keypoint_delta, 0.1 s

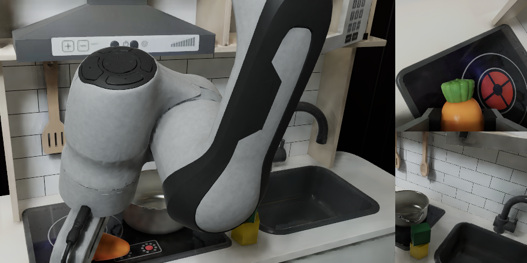R -124 371 493, -20 93 30, 14 -27 95, 34. Camera 460, 2 38 92, 100 -6 0

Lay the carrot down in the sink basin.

R533462504483492513494498497
